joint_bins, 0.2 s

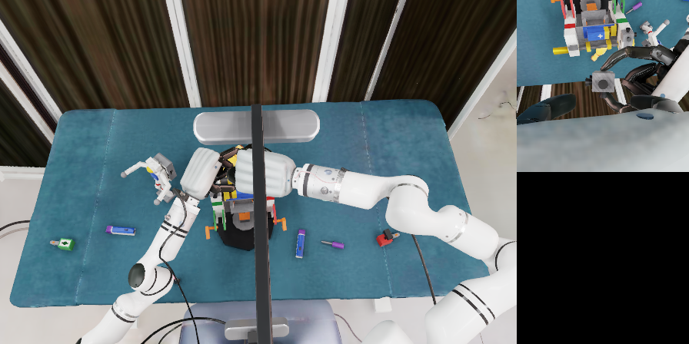R joints 44 -49 93 -110 -51 -27 -68, 380 -10 497, 48 14 -86, -3 99 15, 57, tips -12 89 131, -26 135 150, -24 69 86, -40 74 74, -55 78 62. L joints -19 -118 -77 -118 31 11 84, 423 2 429, 20 -92 -35, 72 -10 68, 23, tips -13 96 118, 3 119 149, 10 72 83, 28 75 80, 45 79 71. Camera -43 0 1238, 49 -2 -87, -6 -100 -1

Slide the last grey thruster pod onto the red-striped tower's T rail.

128 128 128 128 128 128 128 153 128 128 128 128 128 128 128 128 128 128 128 128 128 128 128 128 127 127 129 129 127 128 0 128 128 128 128 128 128 128 128 128 128 128 128 128 128 128
